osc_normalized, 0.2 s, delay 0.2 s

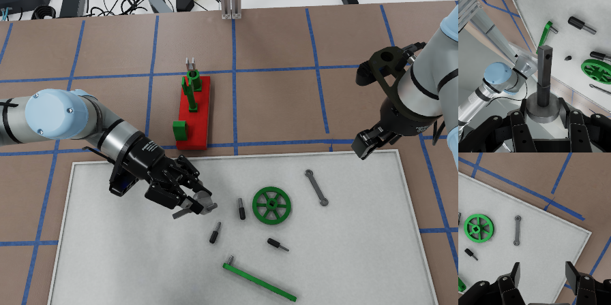R 433 -267 220, 0 0 -100, 43 -90 0, 64. L 352 68 167, -56 -78 -30, 73 -29 -62, 46. Camera 176 -4 792, 41 2 -91, -2 -100 -4

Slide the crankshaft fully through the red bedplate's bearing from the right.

[0.000, 0.000, 0.000, 0.000, 0.000, 0.000, -0.46, -0.004, -0.002, -0.005, -0.002, -0.003, -0.005, 0.86]
